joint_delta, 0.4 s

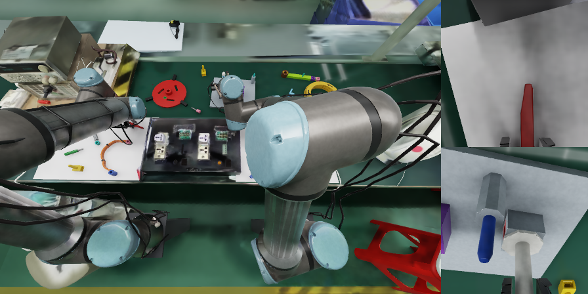R joints 105 -58 108 -184 -96 6, 678 -11 97, 69 9 -72, -13 99 0, 24. L joints 92 -71 118 -136 -90 -73, 501 453 16, 0 0 -100, -96 27 0, 28. Camera 76 1 753, 38 0 -93, 1 -100 0

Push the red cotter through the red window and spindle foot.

R500500500500500500499 L500503502495500500472
